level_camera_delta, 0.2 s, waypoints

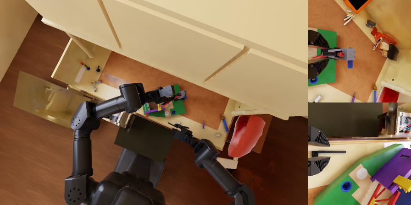R 156 1085 -52, -38 86 35, 45 -16 88, 20. L 113 917 152, 65 74 17, 23 2 -97, 20. Camera 1126, 0 99 12, 100 0 0

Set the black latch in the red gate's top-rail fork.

R498504504500500500501 L500501499500500500501
